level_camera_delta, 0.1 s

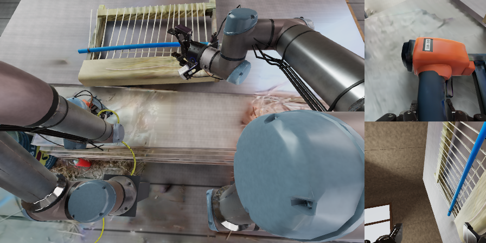R -54 487 504, -74 22 64, 7 96 -25, 88. L -527 815 317, -37 91 20, 60 6 80, 43. Camera 866, -2 94 34, 100 2 0

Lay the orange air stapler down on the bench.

R500500500500500500500 L500507499500500500460
